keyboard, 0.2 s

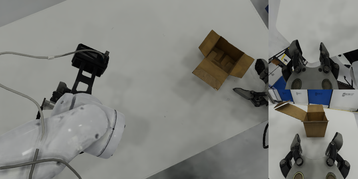R 312 856 258, -79 8 61, 61 1 79, 102. L -142 700 155, -23 90 36, 90 34 -28, 60. Camera 908, 0 97 25, 100 0 0

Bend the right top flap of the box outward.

R> d4 r1 s4
